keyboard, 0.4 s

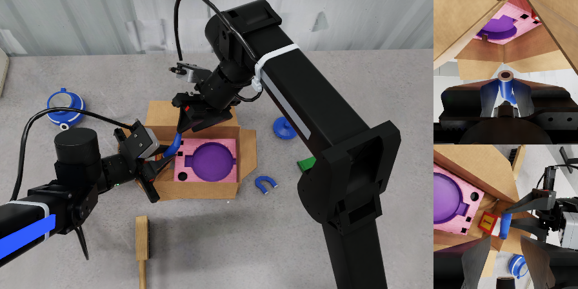R -46 534 259, -56 76 -33, -66 -65 -39, 39. L -91 591 228, 77 44 47, -53 1 85, 20. Camera 740, 1 92 39, 100 -1 0

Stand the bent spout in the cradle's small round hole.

R> r1 L> f1 x20
